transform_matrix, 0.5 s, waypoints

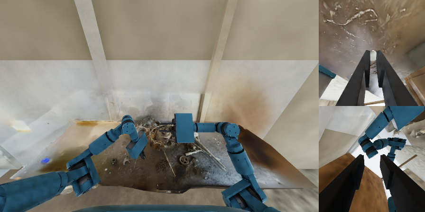R 440 -7 350, 0 100 0, -71 0 -71, 27. L 470 112 72, -6 -22 -97, 91 -41 4, 9. Base. Camera 53 2 697, 87 0 -49, 0 -100 0
right matrix: 0.708 -0.706 -0.001 0.440 0.001 0.000 1.000 -0.007 -0.706 -0.708 0.000 0.350; gripper: 0.027
left matrix: 0.408 0.911 -0.060 0.470 0.884 -0.411 -0.223 0.112 -0.228 0.038 -0.973 0.072; gripper: 0.009
base: 0.000 0.000 0.000

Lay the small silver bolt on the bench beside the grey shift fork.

right matrix: 0.707 -0.707 -0.002 0.440 0.002 0.000 1.000 -0.007 -0.707 -0.707 0.001 0.350; gripper: 0.026
left matrix: 0.340 0.940 -0.008 0.488 0.940 -0.340 -0.007 0.156 -0.009 -0.005 -1.000 0.064; gripper: 0.002
